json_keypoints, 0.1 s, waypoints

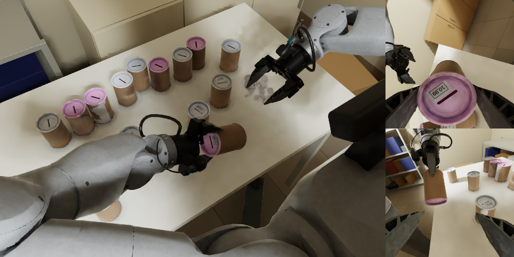R 346 -152 230, -1 89 -46, 97 -11 -22, 81. L 298 22 205, -1 -87 -48, -32 46 -83, 71. Camera 8 273 852, 46 -29 -84, -54 -84 0
{"right": {"points": [346.6, -258.5, 285.8, 296.9, -146.4, 241.8, 395.0, -157.6, 219.2]}, "left": {"points": [298.6, 127.2, 262.8, 282.8, 43.3, 166.8, 312.4, 1.1, 242.3]}}

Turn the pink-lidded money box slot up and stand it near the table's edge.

{"right": {"points": [384.1, -250.6, 285.3, 333.9, -148.2, 221.9, 434.2, -161.0, 204.8]}, "left": {"points": [317.3, 124.2, 256.2, 310.2, 55.4, 150.7, 323.2, 7.0, 210.0]}}
